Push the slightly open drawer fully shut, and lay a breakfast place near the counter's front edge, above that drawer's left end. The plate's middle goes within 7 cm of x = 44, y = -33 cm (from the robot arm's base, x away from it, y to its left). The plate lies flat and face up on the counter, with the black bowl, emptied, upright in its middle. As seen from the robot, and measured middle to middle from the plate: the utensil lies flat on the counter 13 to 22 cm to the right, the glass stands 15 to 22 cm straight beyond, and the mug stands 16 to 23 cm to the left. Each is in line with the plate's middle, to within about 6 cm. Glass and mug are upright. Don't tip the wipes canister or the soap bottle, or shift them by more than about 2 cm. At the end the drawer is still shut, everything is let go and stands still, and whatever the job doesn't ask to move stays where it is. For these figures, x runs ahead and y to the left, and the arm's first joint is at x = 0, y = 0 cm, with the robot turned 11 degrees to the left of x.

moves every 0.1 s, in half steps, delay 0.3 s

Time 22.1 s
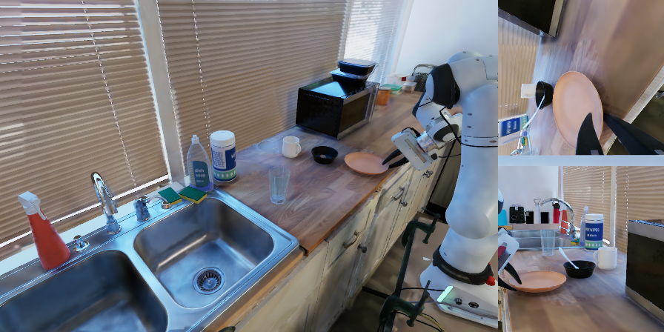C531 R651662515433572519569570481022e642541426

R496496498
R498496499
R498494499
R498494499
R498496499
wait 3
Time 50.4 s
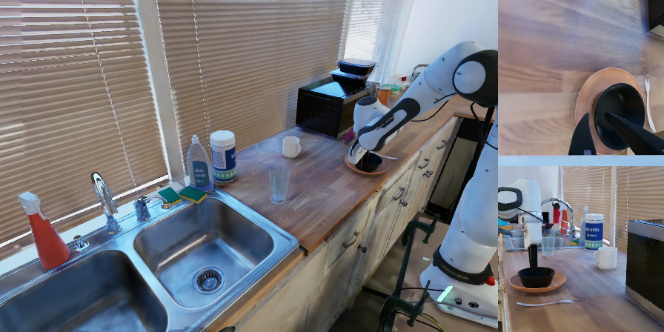C531 R624659511521595521568470567033e640533407

R496498500
hold
hold
hold
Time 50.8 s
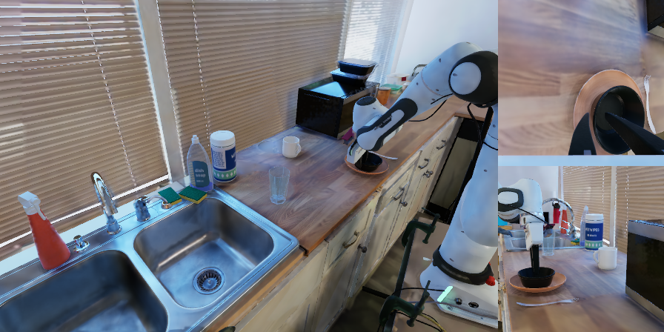C531 R623658512521595522568470567033e639533407

hold
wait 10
R494474493
R490450489
R467420476
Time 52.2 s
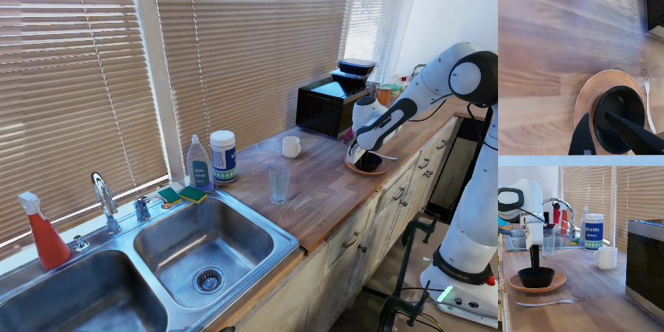C531 R623659512522595521568470567033e639533407

R447400466498500504500
R413406450497498507500
R387424439493498510500
R369442431491498511500
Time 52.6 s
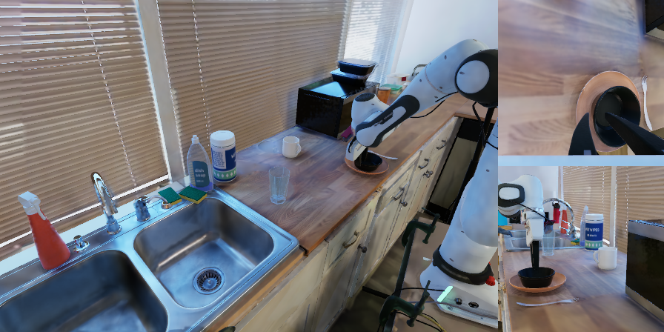C531 R619652510522596519569471567033e642532404

R363456430488500512500
R361462434488500512500
R364462437488502512500
R365460440489502510500
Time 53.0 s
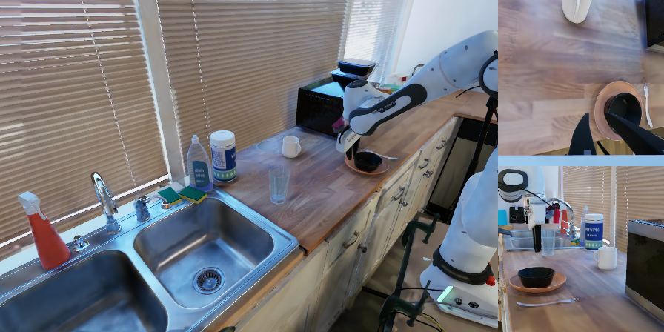C531 R601641500516598515569478569033e646531398

R365460440489502510500
R363462444489500510500
R360464445489502510500
R361468449489502510505
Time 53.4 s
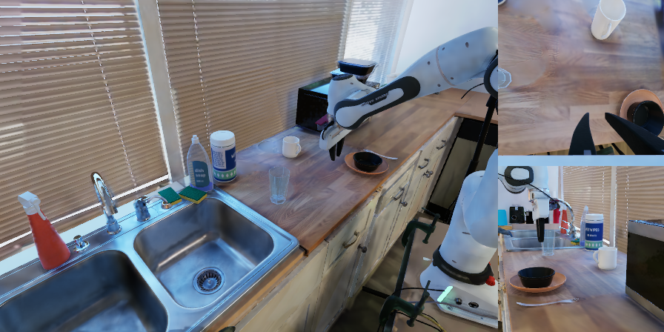C531 R579635489509599509571487570033e643531397

R358470450490502509505
R357472452490502509500
R355472451489502510500
R364482457490502509500
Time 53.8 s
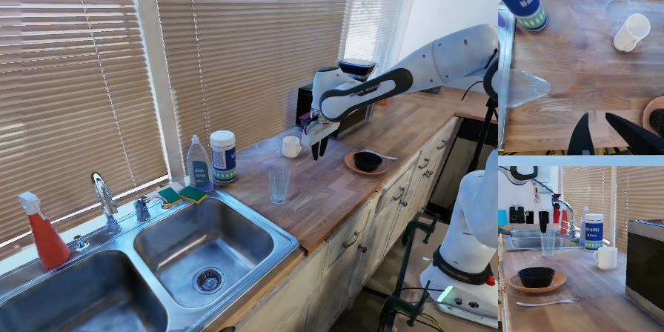C531 R559629478502600503571497570037e639531397

R375492462490502509500
R408514476492502503500
R436530491
R465530504
